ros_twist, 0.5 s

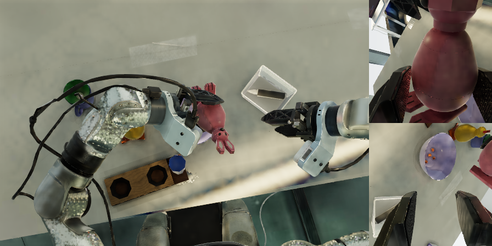R 254 -171 196, 21 63 -74, 38 65 66, 40. L 286 -56 208, -5 -86 -51, -57 45 -69, 54. Camera 146 16 822, 21 -3 -98, -16 -99 0

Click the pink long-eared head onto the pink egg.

right_twist: {linear: {x: 0.074, y: -0.072, z: -0.032}, angular: {x: -0.04, y: -0.18, z: -0.39}}
right_gripper: {position: 0.041}
left_twist: {linear: {x: 0.025, y: 0.051, z: 0.029}, angular: {x: -0.20, y: 0.29, z: 0.28}}
left_gripper: {position: 0.013}
